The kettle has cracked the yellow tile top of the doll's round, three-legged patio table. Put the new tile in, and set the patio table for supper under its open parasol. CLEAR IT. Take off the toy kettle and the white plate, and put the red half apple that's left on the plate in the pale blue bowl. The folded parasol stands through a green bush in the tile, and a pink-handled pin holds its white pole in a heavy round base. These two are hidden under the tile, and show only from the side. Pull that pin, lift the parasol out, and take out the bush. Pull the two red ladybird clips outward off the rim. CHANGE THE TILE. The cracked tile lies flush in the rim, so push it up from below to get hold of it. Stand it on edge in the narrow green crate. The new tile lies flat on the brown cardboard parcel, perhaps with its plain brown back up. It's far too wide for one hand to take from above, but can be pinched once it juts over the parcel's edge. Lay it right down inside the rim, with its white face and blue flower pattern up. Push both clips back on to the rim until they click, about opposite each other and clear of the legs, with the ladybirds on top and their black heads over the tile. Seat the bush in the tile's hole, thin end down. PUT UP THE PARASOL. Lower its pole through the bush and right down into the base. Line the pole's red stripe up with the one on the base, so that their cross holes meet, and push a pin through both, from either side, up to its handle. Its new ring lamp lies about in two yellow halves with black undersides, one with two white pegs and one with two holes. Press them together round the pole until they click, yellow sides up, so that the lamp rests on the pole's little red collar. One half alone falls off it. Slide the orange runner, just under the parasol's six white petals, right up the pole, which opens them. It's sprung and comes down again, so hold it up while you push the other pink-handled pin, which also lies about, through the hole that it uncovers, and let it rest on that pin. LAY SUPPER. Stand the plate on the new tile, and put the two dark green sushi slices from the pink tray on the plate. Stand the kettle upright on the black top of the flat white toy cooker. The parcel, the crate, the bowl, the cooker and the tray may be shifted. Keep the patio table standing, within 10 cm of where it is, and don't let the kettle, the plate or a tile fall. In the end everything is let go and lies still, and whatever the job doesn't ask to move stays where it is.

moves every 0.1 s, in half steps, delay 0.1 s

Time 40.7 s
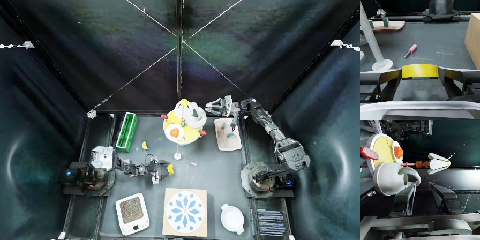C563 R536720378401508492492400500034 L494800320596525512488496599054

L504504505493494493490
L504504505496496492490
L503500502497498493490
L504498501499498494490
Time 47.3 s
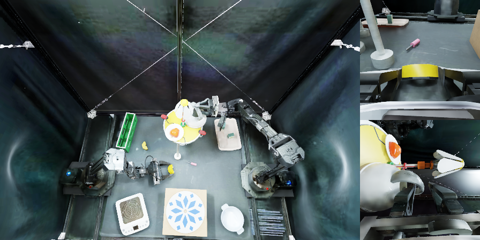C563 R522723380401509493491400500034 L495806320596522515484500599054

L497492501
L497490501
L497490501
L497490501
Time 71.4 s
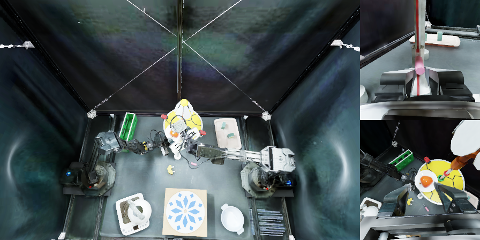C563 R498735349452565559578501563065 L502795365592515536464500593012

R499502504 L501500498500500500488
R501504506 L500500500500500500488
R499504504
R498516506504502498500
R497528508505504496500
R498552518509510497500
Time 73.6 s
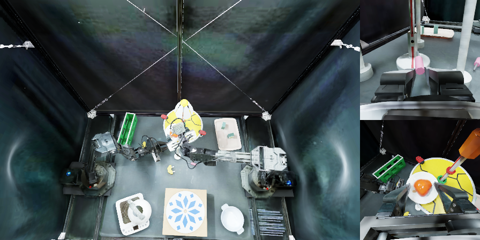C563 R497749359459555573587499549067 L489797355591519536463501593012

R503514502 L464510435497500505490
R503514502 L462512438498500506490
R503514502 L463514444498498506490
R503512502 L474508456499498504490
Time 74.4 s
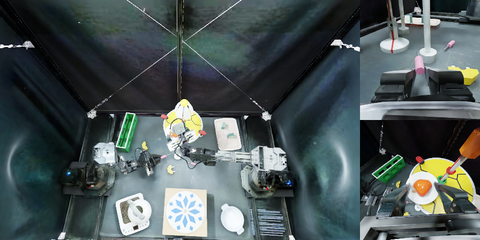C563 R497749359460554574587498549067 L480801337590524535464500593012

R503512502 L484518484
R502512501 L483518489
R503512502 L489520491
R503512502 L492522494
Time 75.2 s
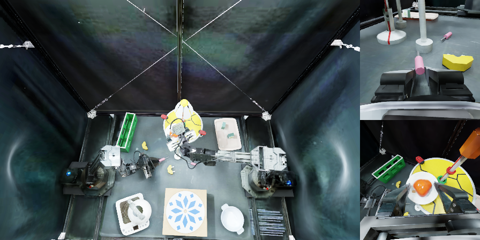C563 R497749359460554574587498549067 L478805334590526535464499593012

R502510501 L497506501
R502510501 L499506502
R502510501 L496506502
R502510501 L498504503
R503510502 L496506502
R503510502 L499504502
R502510501 L496506502
R502510501 L499504502
R504510501 L499504502
R502510501 L496506502
R502510501 L496506502
R502508501 L496506502
R503510502 L498506503
R502508501 L497504501
R502512501 L499504502
R503510502 L499504502
R503512502 L499504502
R504512501 L499504502
R503510499 L499504502
R502512501 L499504502
R502510501 L499504502
R503510502 L497504501
R502510501 L499504502
R503510502 L499504502
R502504504 L499504502
R499502502500500500500 L499504502
R497504505 L498504503
R494508508 L498506506
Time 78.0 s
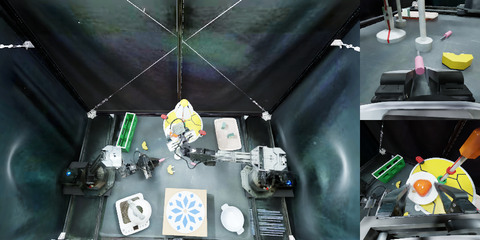C563 R497749359460554574587498549067 L477806333590526535464499593012

R493508510 L498510506498496499490
R500500500 L500500500500500500490
R500500500 L500500500
R500500500
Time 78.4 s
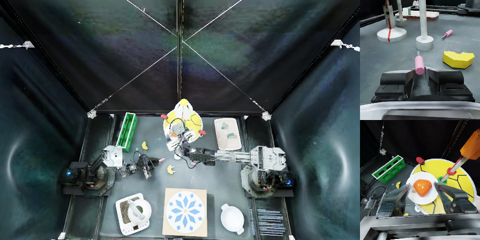C563 R497749360459554574587498550067 L477806334590527535464499593012

R500496500
R498496499
R498494499
R498496499
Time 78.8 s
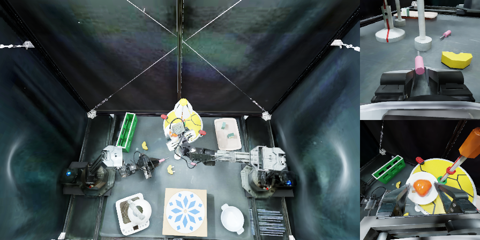C563 R497749360460554574587498549067 L478806333590526534465500594012

R497496501
R498496499502498501495 L498504503499498502506
R498494499502498501495 L498508503
R500496500500498500492 L497512501
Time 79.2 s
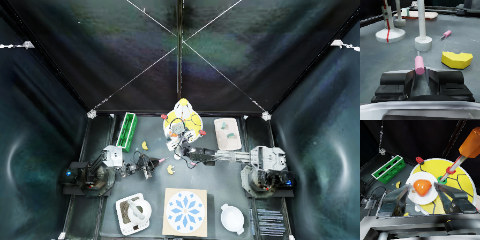C563 R497749360460554574587498549064 L477806333590526534465500594012

R498494499500498500492 L498512499
R498494499500500500492 L500508500
R498494499502500501492 L503506499
R500494500502500501492 L503506499
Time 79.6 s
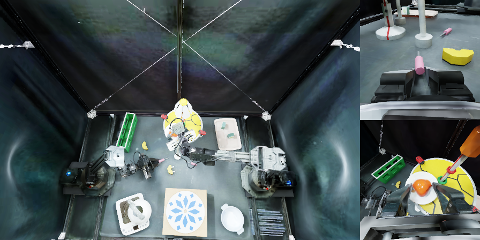C563 R497750360460554574587498549055 L477808333590526534465499594012

R497492498502498501492 L501506498
R498492499501500503495 L501506498
R498492499501500503495 L499506497
R498494499500498500506 L501506498
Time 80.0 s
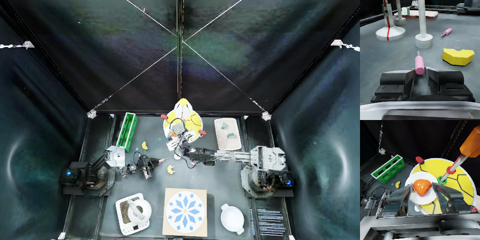C563 R497750360460554574587497549053 L477808333590526534465499594012

R498494499 L501506498
R497492498 L501506498
R498494499 L501506498
R498490499 L501506498
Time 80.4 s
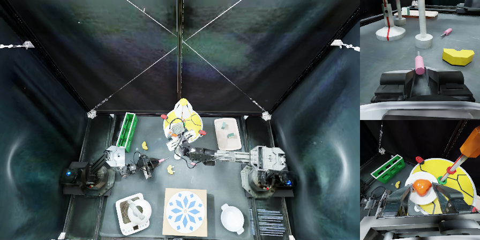C563 R497750360460554574587497549053 L477808333590526534465499594012

R498488499 L501506498
R500480493502498504500 L501506498
R501474488 L498506499
R506462480 L498506499
R509452475 L500506500
R517448453501490498500 L499506497
R522456438500484493500 L501506498
R528466422501478488500 L499506497
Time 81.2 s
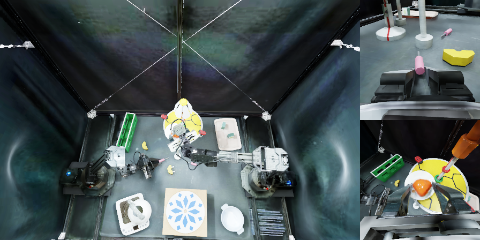C563 R500746356461555574586494550053 L477808334590526534465499594012

R533478414498474484500 L498506499
R527480427498476489500 L499506497
R528490430496476488500 L499506497
R531500427497472486500 L499506497
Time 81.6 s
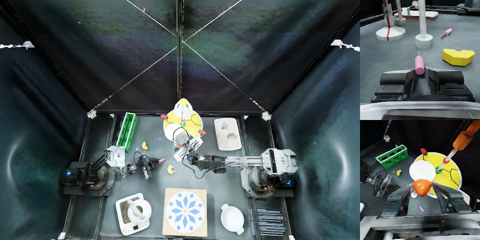C563 R505745345458560568578486561053 L477808334590526534465499594012

R530500429497474486500 L498506499
R530506426497472486500 L499506497
R533514426497472483500 L498506499
R530514433497474486500 L499506497
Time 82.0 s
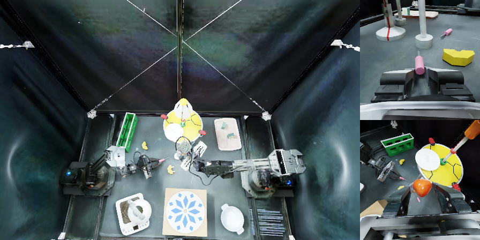C563 R510748334455566560566479572053 L477808334590526534465499594012

R532514434497474486500 L499506497
R535520429496472485500 L498506499
R532518434494474487500 L498506499
R533522433494472487500 L499506497
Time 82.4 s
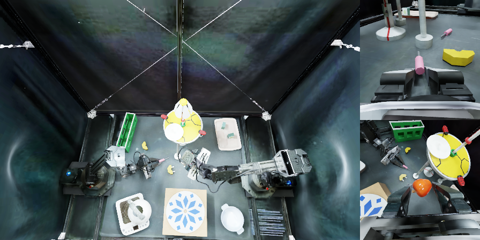C563 R516752323454572552552474582053 L477808334590526534465499594012

R535526432496470485500 L499506497
R530522436497472486500 L498506499
R532526434497472486500 L498506499
R537528433496470485500 L499506497
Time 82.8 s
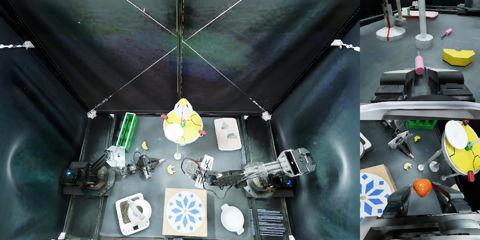C563 R522758314455578544535471589053 L477808334590526534465499594012

R537528438496472485500 L499506497
R537528438494470487500 L499506497
R539530434494468487500 L498506499
R537528438494472487500 L498506499
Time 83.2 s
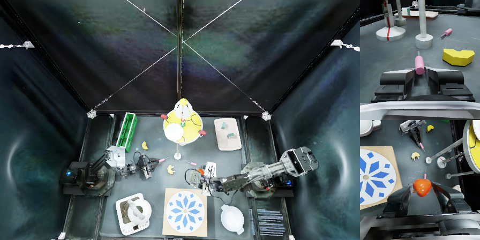C563 R529764304457583535518470594053 L477808334590526534465499594012

R538528436494472487500 L499506497
R541532434494470487500 L499504497
R540530440493472488500 L498506499
R541532438494470487500 L499506497
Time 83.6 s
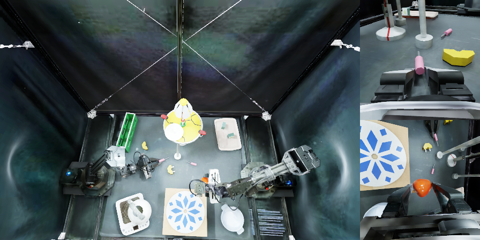C563 R536770295460588526500472596053 L477808334590526534465499594012

R544532438493468486500 L498506499
R540528443493470488500 L499504497
R542528441493470488500 L499506497
R546532437493468488500 L499506497
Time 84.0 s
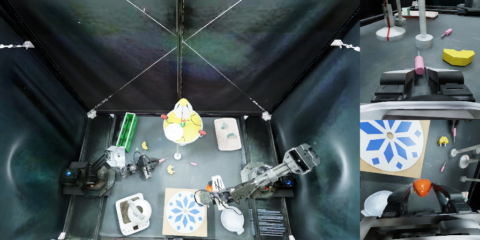C563 R543776286464592517481475595053 L477808334590526534465499594012

R543528442493472488500 L498506499
R548530443493470488500 L499506497
R551532441492468487500 L499504497
R548528446493470488500 L498506499
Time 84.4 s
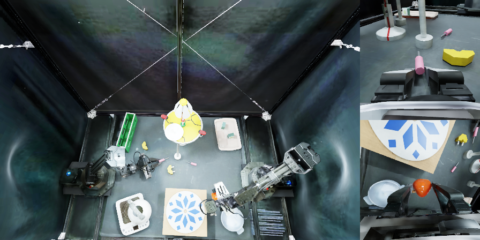C563 R551781278469595509464480591053 L477808334590526534465499594012

R548528446492470487500 L499506497
R554532444492468487500 L498506499
R551532448493472488500 L499506497
R554528444492470487500 L498506499
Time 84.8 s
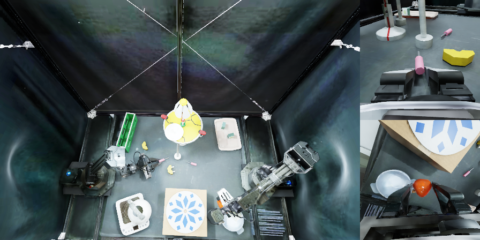C563 R559786269476597500447487584053 L477808334590526534465499594012

R559530443492468487500 L499506497
R552526451491472489500 L498504499
R553530453492472490500 L499506497
R553534456492472490500 L498506499
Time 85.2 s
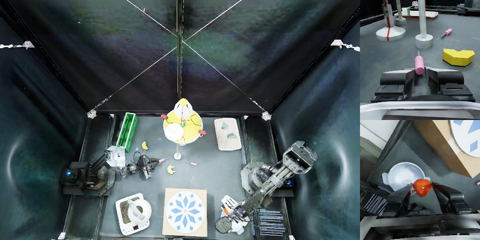C563 R568791262482598492433494574053 L477808334590526534465499593012

R540526464494480491500 L499506497
R529530474496486495500 L499506497
R522534481498490496500 L499506497
R517526482498490496500 L498506499
